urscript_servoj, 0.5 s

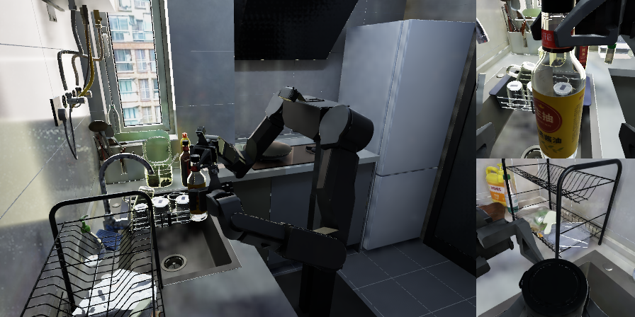R joints -29 22 29 -115 -47 9 49, 549 -15 289, 56 80 -22, 82 -57 0, 29. L joints 26 -23 -17 91 61 -58 -43, 531 60 231, 18 -98 -12, -98 -18 -1, 99. Torso joints 40. Base. Camera 686 893 649, -29 -89 -34, -95 31 0
servoj([-0.5045, 0.3797, 0.4980, -2.0035, -0.8137, 0.1624, 0.8581]) # right
rq_move(180) # right
servoj([0.4467, -0.4021, -0.2904, 1.5796, 1.0658, -1.0147, -0.7559]) # left
rq_move(2) # left
set_torso([0.040])
set_base([0.000, 0.000, 0.0000])

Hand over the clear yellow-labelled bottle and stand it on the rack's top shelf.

rq_move(255) # right
servoj([0.4711, -0.2195, -0.3285, 1.5141, 0.8785, -0.9853, -0.7166]) # left
